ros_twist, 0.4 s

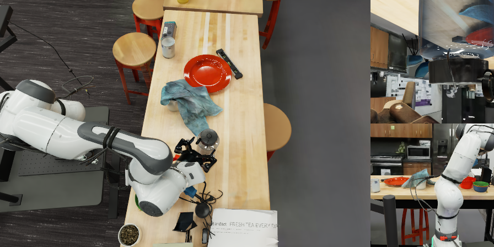R 624 -212 200, 55 70 -46, -79 62 1, 87. Camera 527 -544 1040, 3 45 -89, 100 -8 0

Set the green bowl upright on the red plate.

twist: {linear: {x: -0.080, y: -0.073, z: 0.021}, angular: {x: -0.12, y: 0.20, z: -0.13}}
gripper: {position: 0.088}
